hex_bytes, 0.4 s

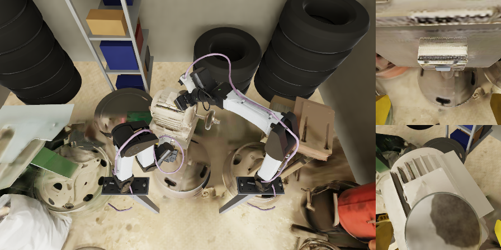R -3 715 546, -52 70 49, 70 2 71, 94. L -111 1001 413, 16 70 69, 96 5 -28, 94. Camera 2120, 1 87 48, 100 -1 0

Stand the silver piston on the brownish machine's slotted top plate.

7F67FD89B800800800000800800800800800800001
